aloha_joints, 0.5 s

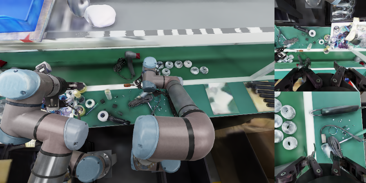R joints 82 -79 116 -127 -91 -92, 504 -145 88, -1 0 -100, -100 8 1, 61. L joints 72 -125 112 -101 -81 -15, 375 271 407, 44 3 -90, 0 100 3, 87. Camera 73 -3 968, 41 -8 -91, -9 -99 5
[1.250, -2.186, 1.963, -1.770, -1.407, -0.267, 0.99, 1.435, -1.381, 2.029, -2.211, -1.581, -1.611, 0.69]

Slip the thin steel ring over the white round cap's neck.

[1.250, -2.186, 1.963, -1.770, -1.407, -0.267, 1.00, 1.202, -1.567, 2.211, -2.207, -1.581, -1.618, 0.69]
